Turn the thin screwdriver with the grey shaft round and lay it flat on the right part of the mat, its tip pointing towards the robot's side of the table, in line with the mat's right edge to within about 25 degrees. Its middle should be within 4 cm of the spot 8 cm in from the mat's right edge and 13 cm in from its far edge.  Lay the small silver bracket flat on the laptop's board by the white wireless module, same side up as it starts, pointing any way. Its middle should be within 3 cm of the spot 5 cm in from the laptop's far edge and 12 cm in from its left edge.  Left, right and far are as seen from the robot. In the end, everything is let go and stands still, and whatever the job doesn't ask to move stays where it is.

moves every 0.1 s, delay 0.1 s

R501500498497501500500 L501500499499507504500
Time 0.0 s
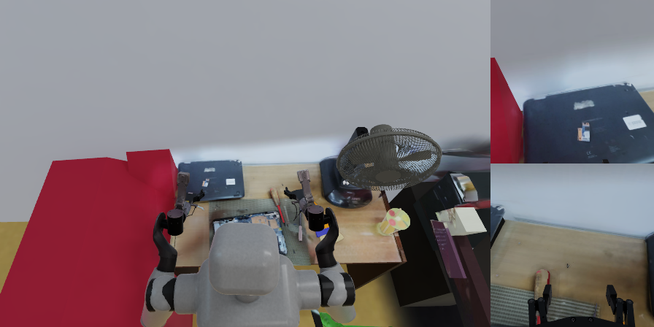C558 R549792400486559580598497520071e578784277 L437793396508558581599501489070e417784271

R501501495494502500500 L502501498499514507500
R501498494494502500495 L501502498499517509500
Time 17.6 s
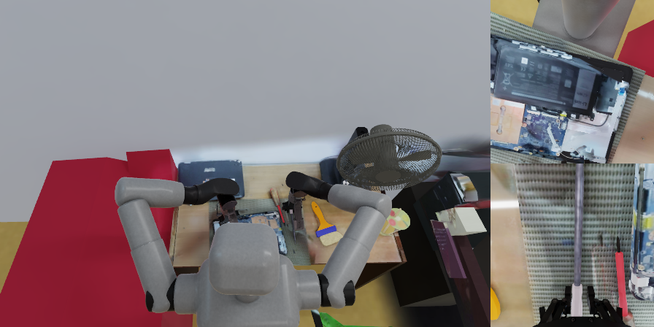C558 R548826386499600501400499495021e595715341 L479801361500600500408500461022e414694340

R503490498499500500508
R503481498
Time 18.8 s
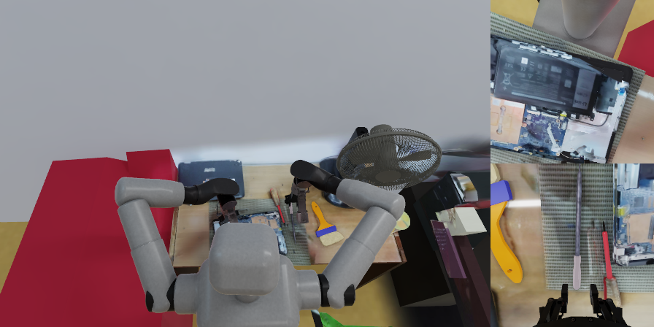C558 R549807386499600500400499495028e599705337 L479801361500600500408500461022e414694340

hold
hold
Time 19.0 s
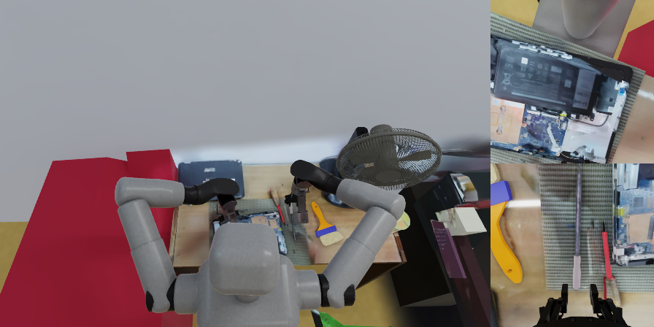C558 R548807386499600500400499495028e599705337 L479801361500600500408500461022e414694340

hold
hold
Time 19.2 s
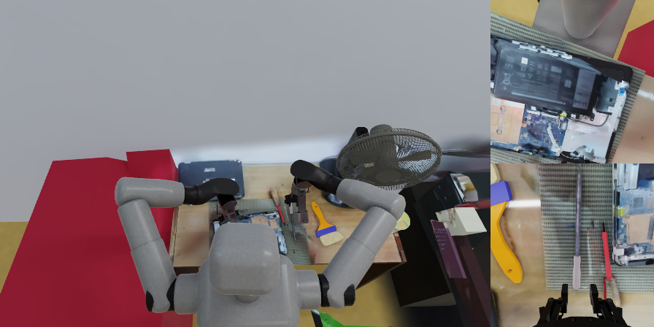C558 R548807385499600500400499495028e599705337 L479801361500600500408500461022e414694340

hold
hold
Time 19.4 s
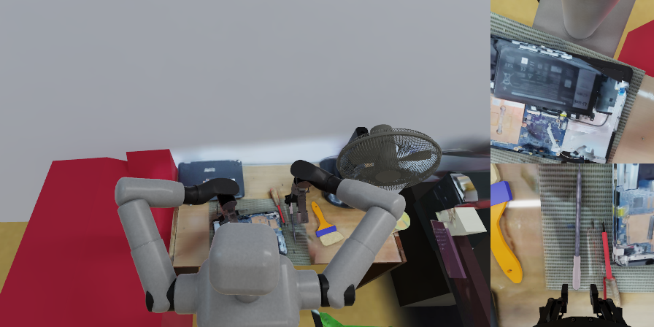C558 R548806385499600500400499495028e599705337 L479801361500600500408500461022e414694340

hold
hold
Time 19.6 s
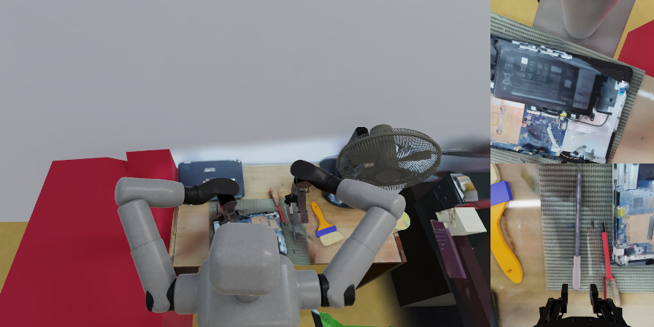C558 R548806385499600500400499495028e599705337 L479801361500600500408500461022e414694340

done
